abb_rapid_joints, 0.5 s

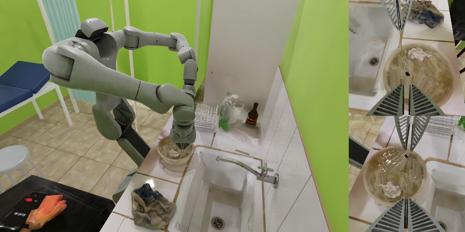R joints 31 -50 -135 -89 44 0 64, 494 -171 152, -12 39 -91, 96 29 0, 2. L joints 8 52 83 -119 -58 54 -27, 455 -28 129, 8 -54 -84, -99 -14 0, 10. Camera 684 -806 777, -28 78 -56, 94 34 0
T_ROB_R: MoveAbsJ [30.9,-50.4,-135.1,-89.2,44.3,-0.5,63.5], vmax, fine, tool0;
T_ROB_R: g_MoveTo 1.9;
T_ROB_L: MoveAbsJ [8.0,52.4,83.1,-119.3,-57.9,54.4,-27.3], vmax, fine, tool0;
T_ROB_L: g_MoveTo 9.8;

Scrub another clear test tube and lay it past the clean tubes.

T_ROB_R: MoveAbsJ [30.6,-50.9,-135.5,-88.7,43.7,0.5,63.6], vmax, fine, tool0;
T_ROB_R: g_MoveTo 0.0;
T_ROB_L: g_MoveTo 0.0;
